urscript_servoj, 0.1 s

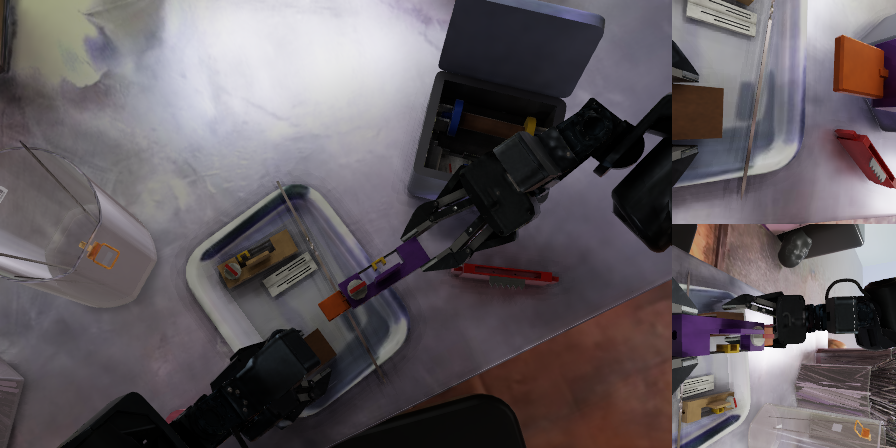R joints -12 -44 34 -95 -19 -4 76, 321 -104 148, -28 87 -41, 95 30 -2, 30. L joints -1 49 -51 -130 20 48 -11, 246 52 41, 24 -59 -77, -93 -38 0, 46. Camera 206 25 1006, 19 -5 -98, -26 -97 0
servoj([-0.2062, -0.7602, 0.5971, -1.6638, -0.3302, -0.0637, 1.3245]) # right
rq_move(183) # right
servoj([-0.0104, 0.8540, -0.8907, -2.2640, 0.3454, 0.8418, -0.1841]) # left
rq_move(145) # left

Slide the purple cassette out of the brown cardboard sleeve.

rq_move(255) # right
servoj([-0.0104, 0.8540, -0.8908, -2.2640, 0.3445, 0.8413, -0.1841]) # left
rq_move(139) # left
